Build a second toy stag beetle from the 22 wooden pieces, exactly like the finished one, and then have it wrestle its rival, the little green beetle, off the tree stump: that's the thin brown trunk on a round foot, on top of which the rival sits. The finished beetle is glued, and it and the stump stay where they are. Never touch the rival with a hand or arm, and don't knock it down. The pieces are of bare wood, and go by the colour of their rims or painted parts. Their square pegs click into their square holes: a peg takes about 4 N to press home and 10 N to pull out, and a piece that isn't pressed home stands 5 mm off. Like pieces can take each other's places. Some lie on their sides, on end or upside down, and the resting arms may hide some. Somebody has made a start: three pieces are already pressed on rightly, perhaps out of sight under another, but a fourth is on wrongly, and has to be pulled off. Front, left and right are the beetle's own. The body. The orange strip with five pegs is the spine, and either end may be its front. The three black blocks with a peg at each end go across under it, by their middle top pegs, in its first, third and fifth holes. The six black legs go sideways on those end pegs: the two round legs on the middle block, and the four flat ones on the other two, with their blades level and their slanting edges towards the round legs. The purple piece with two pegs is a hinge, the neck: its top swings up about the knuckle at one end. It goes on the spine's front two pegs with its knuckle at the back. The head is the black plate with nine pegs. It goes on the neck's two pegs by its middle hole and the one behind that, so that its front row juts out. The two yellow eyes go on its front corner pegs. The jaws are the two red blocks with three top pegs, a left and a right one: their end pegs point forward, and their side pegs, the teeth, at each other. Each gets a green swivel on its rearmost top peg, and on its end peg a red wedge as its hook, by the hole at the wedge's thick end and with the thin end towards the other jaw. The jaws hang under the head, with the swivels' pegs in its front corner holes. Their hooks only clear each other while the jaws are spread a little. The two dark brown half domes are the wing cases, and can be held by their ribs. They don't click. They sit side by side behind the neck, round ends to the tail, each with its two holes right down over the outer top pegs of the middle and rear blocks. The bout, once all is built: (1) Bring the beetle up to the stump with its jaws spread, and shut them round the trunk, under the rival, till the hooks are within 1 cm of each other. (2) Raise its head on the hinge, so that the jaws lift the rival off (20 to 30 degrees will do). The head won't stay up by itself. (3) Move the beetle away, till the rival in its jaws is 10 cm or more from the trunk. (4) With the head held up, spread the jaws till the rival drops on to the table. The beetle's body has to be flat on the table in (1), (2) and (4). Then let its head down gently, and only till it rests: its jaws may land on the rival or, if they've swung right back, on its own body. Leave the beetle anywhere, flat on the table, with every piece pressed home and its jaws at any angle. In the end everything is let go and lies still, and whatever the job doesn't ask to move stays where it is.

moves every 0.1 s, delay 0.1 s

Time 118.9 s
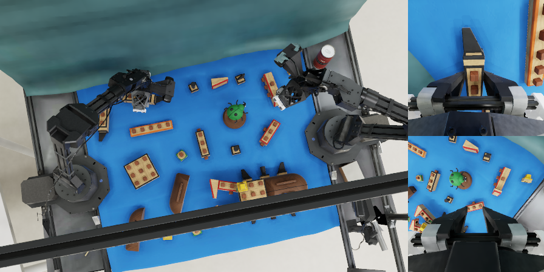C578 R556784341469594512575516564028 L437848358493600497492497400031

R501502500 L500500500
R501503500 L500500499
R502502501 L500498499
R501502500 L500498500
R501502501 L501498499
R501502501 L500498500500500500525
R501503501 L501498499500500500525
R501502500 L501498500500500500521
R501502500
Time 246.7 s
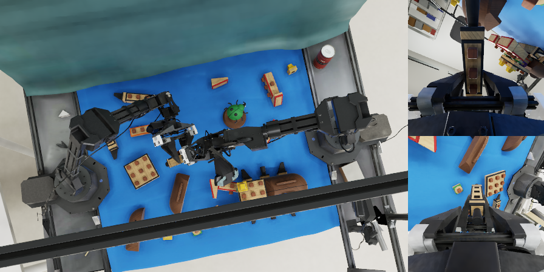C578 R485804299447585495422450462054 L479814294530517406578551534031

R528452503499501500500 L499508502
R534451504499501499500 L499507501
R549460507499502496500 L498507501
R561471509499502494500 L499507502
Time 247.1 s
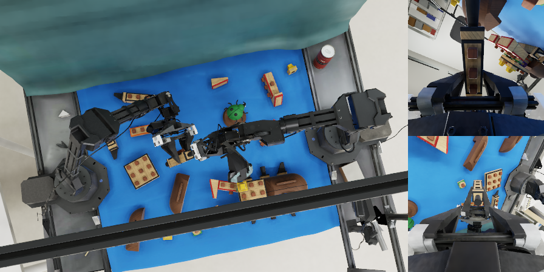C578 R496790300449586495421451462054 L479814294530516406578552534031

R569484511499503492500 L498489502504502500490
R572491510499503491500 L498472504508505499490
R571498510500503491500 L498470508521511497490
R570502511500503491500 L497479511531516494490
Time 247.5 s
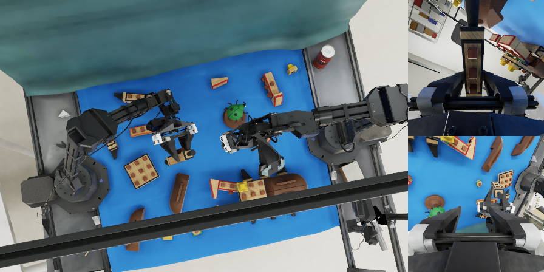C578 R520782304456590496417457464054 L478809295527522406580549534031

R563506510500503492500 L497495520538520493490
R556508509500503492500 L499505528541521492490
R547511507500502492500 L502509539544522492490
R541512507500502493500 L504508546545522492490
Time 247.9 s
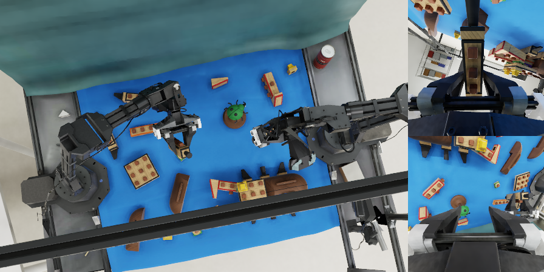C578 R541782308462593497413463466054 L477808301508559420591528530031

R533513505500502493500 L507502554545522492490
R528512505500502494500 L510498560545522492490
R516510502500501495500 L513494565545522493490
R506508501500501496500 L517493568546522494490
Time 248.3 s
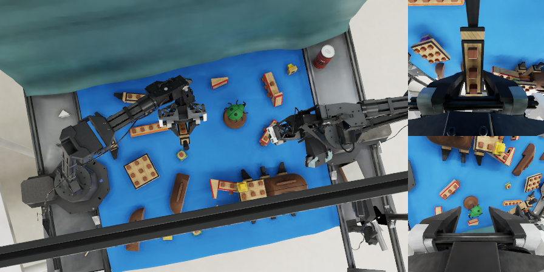C578 R553784310466594498411467467054 L479810318497591458599509513031

R501507500500501497500 L517514558538518496490
R500507499500501497500 L517536549531514497490
R499507500500501497500 L509555530518508499490
R499507500500501497500 L502565514509505500490
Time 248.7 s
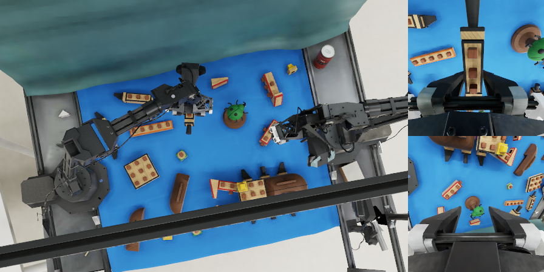C578 R554785310466594498411467468054 L484817335498600499600501495031

R499506499500500497500 L498560505504503500490
R498507499500500497500 L497554504503502500490
R498506499500501497500 L499543505
R499507500500501497500 L500536503
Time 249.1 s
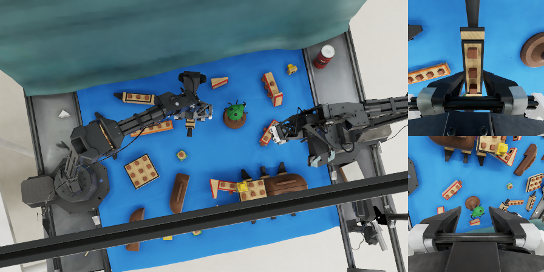C578 R555785310466594498411467468054 L483835336499600503600501493031

R498506499500500497500 L499524504
R498506500500501497500 L500512504
R498506499500500497500 L499506504
R498507500500500497500 L499506504
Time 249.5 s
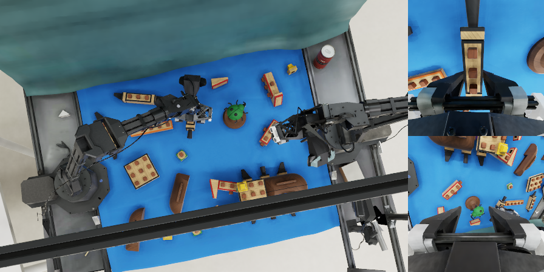C578 R555785310466594498411467468054 L483842336499600503600501493031

R498506499500500497500 L500504502
R498505499 L499503503
R498506499 L499503503
R498507499500500497500 L499502503
R498506499500500497500 L500503502
R498506499500500497500 L500502502
R498506499500500497500 L500502503
R498507499500500497500 L500502503
R498507499500500497500 L500501503
R498506499500500497500 L501501502
R498506499500500497500 L499502503
R498507499500500497500 L499502502
R499506500501500497500 L500501503
R499506499501500497500 L500501503
R498506499500500497500 L500501503
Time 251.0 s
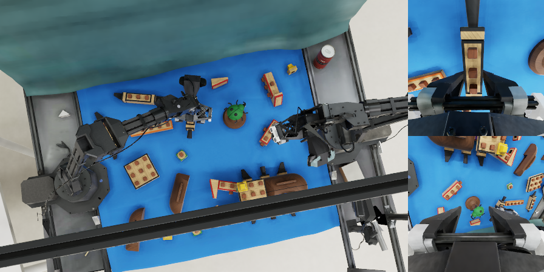C578 R555785310466594498411467468054 L483843336499600503600501493031

R498506500500500497500 L500501503
R498506499500500497500 L500502503
R499506499500500497500 L500501503
R498506499500500497500 L501501502
R498505499 L500501503
R498506499 L500501503
R498506499500500497500 L501501502
R498506499501500497500 L501500502
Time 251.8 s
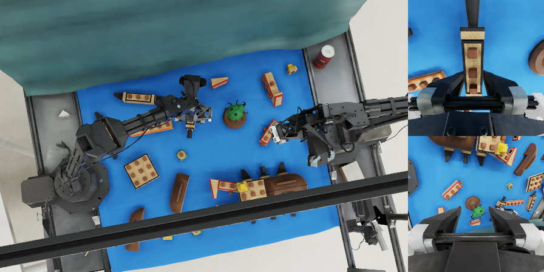C578 R555785310466594498411467468054 L483843337499600504600501492031

R498506500501500497500 L499506501
R499506499500500497500 L499507502502501500490
R498506499 L499508502
R498506499500500497500 L499509502
R499506499500500497500 L498510501
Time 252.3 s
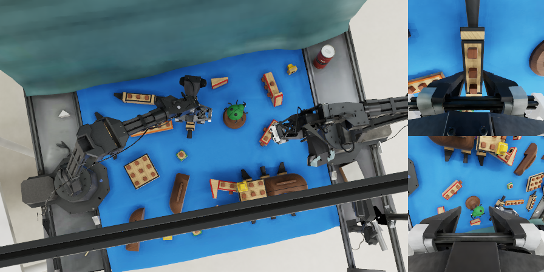C578 R555785311466594498411467468054 L483844337499600505600501492031

R498507499500500497500 L497510501501501501490
R498506499500500497500 L498508502
R498506499500500497500 L499508501
R498506499500500497500 L499508502
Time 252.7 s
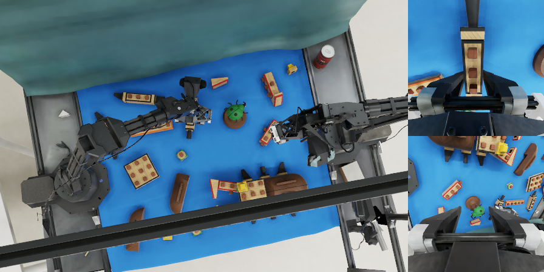C578 R555785310466594498411467468054 L483846337499600506600502491031

R498506499 L499507502
R498506499501500497500 L499508501
R498506499 L499507501
R498506499 L500506501
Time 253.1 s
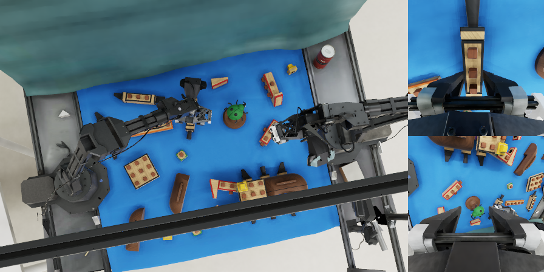C578 R555785311466594498411467468054 L483848337499600506600502491031

R498507499500500496500 L500500500
R498506499500500497500
R498507499500500497500
R498506499
R498506499500500497500
R498506499500500497500 L501500500500500499525
R498506499500500497500 L499501501500500500525
R498507499500500497500 L500501501500500500521
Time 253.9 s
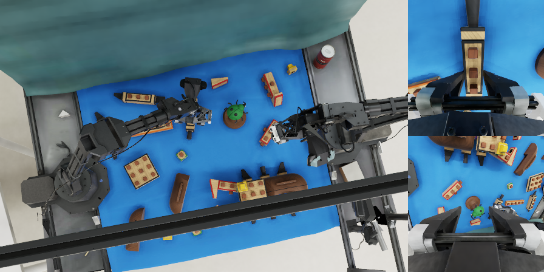C578 R555785310466594498411467468054 L483848337499600506600502491042

R498506499
R498506499500500497500
R498506499500500497500
R498507499500500497500
R498507499501500497500
R498506499501500497500
R498505499
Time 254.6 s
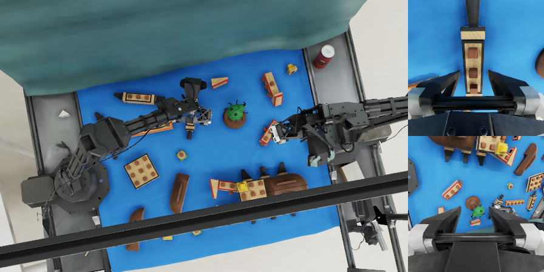C578 R555785311466594498411467468054 L483848337499600506600502491054

R498506498500500497500
R498506499500500497500
R498506498500500497500
R498507499500500497500
R498506499
R486507505497509496490 L500487498
R475509511494518495490 L501473499
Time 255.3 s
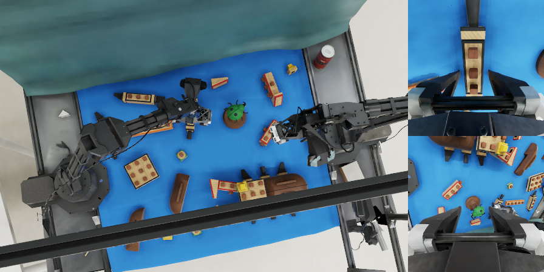C578 R554785311467594498410468469052 L483849337498600506600502491054

R461512522491528494493 L500455498501500498500
R455513529490533495500 L501441496502501496500
R451519538488538495500 L492432493504500494500
R450523545487541495500 L485428488504500492500
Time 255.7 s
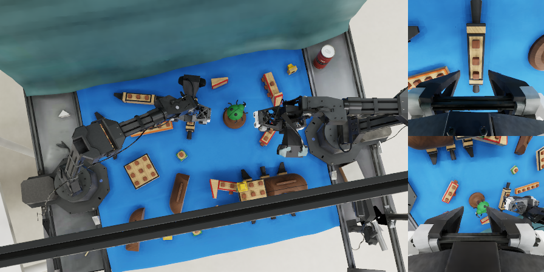C578 R543789318472596498404472504044 L482837335499600505600502491054

R452527553487542496500 L474429482505500492500
R456530557487541496500 L466432477504500492500
R462533559488540497500 L460436474505500492500
R467535562488539498500 L456440472505500492500
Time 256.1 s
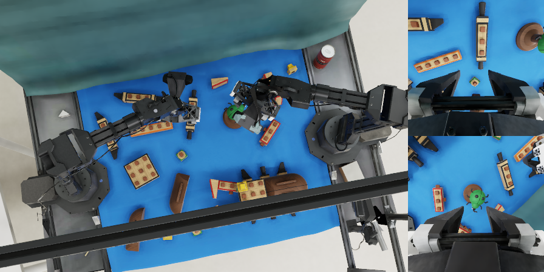C578 R528799336476597497419481555044 L473813329508599511599493491054

R473536563489538499500 L453447470504500492500
R478538564489537499500 L450454469504500492500
R484538563490536499500 L451464469504500493500
R489540561490534499500 L453472472504500494500
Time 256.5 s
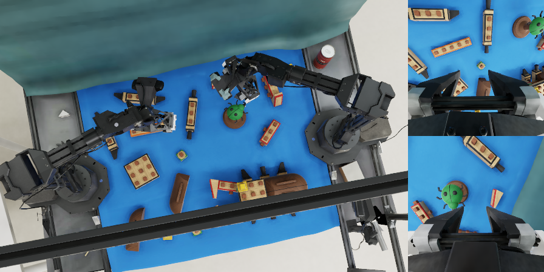C578 R520812357477597495452493588044 L458793319519597516598483490054

R492540550492527500500 L458482475503500495500
R495541541494522500500 L463488478502500495500
R493538523497512501500 L470494482501500497500
R490538509498505501500 L475497486501500498500
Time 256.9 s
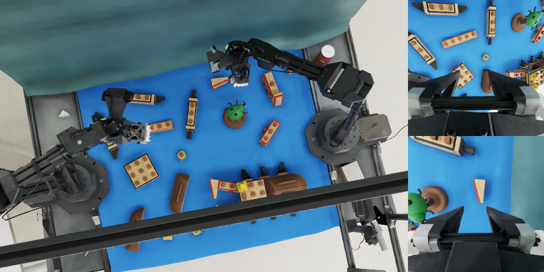C578 R519826373476597494483502598044 L444785310527594520596475489054

R489533501 L485502493
R491530497 L494505498
R496520496 L498507501
R497511495 L499507502
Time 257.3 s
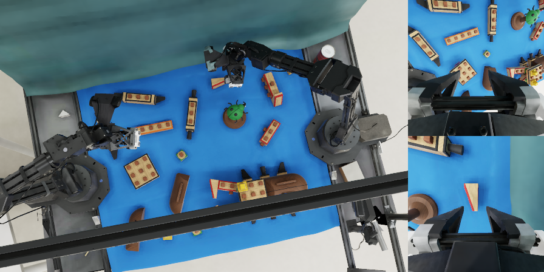C578 R516836376475597494487502599044 L439783307530593522595472489054

R499506496 L500506502
R499504496 L500507502
R499504495 L499507502
R499504495 L500507502
R500504495 L499506502
R499503496 L500506502
R499503497 L500506502
R499504496 L500504502
R499502497 L500507502
R500504495 L500507502
R499504496 L500506502
R499503496 L500506503
R500504496 L500506502
R500503497 L500506502
R499504496 L501505502
R499503496 L501506502
R499502497 L501506502
R500503497 L500506502
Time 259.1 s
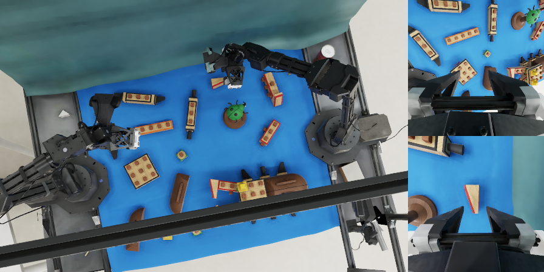C578 R515838375475597494486503599044 L439783307530593521595472489054

R500503497 L500507502
R500503496 L500506502
R500503497 L500505502
R500502497 L500506502
R499501497 L500506502
R501501497502501500500 L500506503
R503500496503503500500 L500507502
R501501495503502500500 L500506502
R500501497 L501505502
R498501497500500500500 L500507502
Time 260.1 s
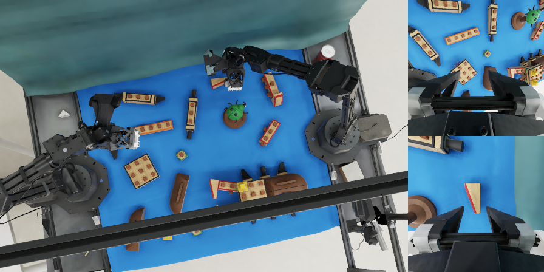C578 R516840375476597496488501599044 L439783307530593521595472489054

R499504498 L500506502
R498505498 L500505503
R497508497 L500506502
R497509498 L501506502
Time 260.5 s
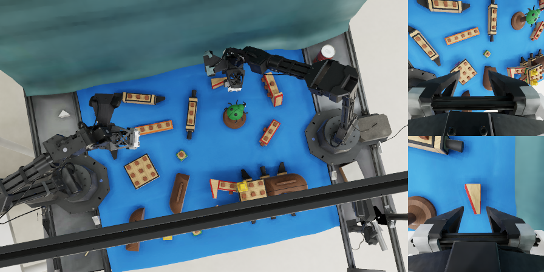C578 R516840375475597497489500599044 L439783307530593521595472489054

R497509497 L500506502
R497509496 L501506502
R496509497 L500506502
R497509497 L500506502
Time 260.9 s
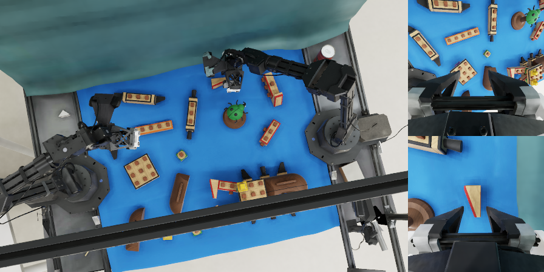C578 R515843374475597497489500599044 L439783307530593521595472489054

R496508497 L500507502
R495508499 L500506502
R495507498 L500506503
R495505499 L501506502
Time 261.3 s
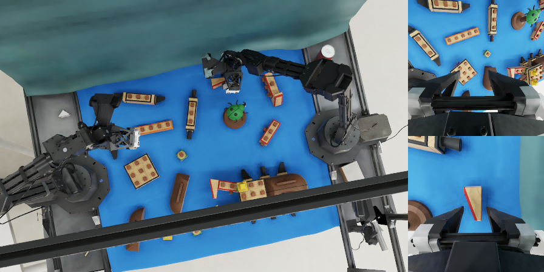C578 R515846374476597496489501599044 L439783307530593521595472489054

R495503500 L500506502
R496502500 L501506502
R496500500 L501505502
R495498499 L500506503
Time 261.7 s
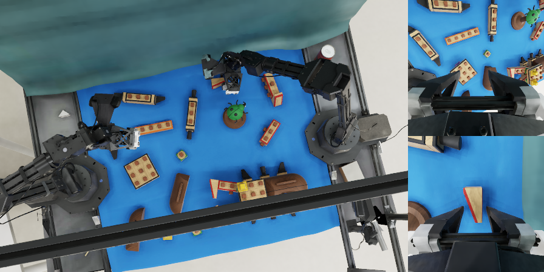C578 R514847374476597496489501599044 L439783307530593521595472489054

R496498500 L500506502
R494498501 L501506502
R495498500 L501505502
R495498501 L501506502
R496499500 L500506502
R497499500 L500506502
R496499501 L500506502
R497499500 L501505502
R497499500 L501506502
R496498501 L500506502
R496498501 L500507502
R497498501 L500506502
R497499500 L501506502
R497498501 L500506502
R497499500 L500505502
R496499500 L500506503
R497498501 L500506502
R497499501 L501506502
R497499499 L500505502
R496498500 L500506502
R497499500 L500507502
R497499500 L501506502
R496498501500499501460 L501506502
R497499501500500501460 L501506502
R497498500500500501469 L500506503
R497498501500500501482 L500506502
